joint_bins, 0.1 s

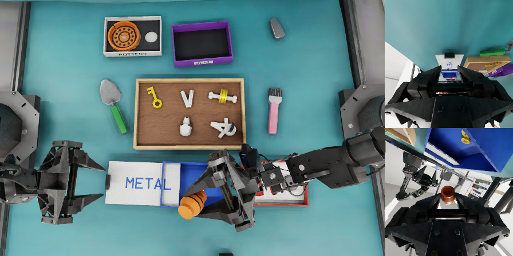R joints 21 15 44 8 -43 152, -166 -4 127, -27 92 -27, -85 -36 -38, 41. L joints -36 -17 58 34 28 120, -123 202 86, -4 -50 -87, 100 -6 -1, 47. Camera -128 -3 673, 20 0 -98, -2 -100 0

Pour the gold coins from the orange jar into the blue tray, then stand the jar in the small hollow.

129 130 128 129 126 117 0 128 128 128 128 128 128 190
